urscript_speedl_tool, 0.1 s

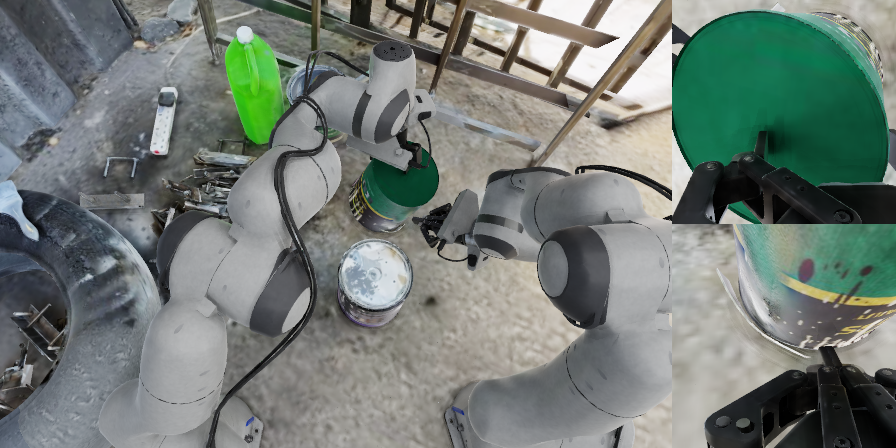R 226 1083 454, -68 60 42, 52 -2 85, 0. L 138 937 541, 10 99 -10, -85 13 50, 87. Camera 1124, 1 93 38, 100 -1 0

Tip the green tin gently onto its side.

speedl(in_tool([-0.016, 0.001, -0.019, 0.00, 0.00, 0.00]), a=5) # right
rq_move(254) # right
speedl(in_tool([-0.014, -0.066, -0.005, -0.48, 0.02, -0.03]), a=5) # left
rq_move(0) # left
